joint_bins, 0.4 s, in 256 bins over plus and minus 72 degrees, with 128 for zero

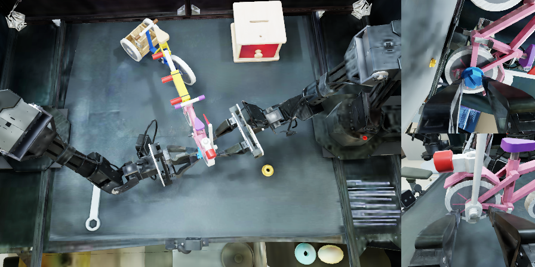R joints -4 12 62 -27 -67 13, -70 -66 99, -37 91 -16, 93 36 -10, 39. L joints -30 29 38 -54 -74 -92, -91 -12 102, 35 -94 -4, 37 10 92, 24. Camera -290 -27 914, 30 0 -95, -3 -100 -1

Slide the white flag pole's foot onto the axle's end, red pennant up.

124 120 136 125 130 123 170 128 128 128 128 128 128 0
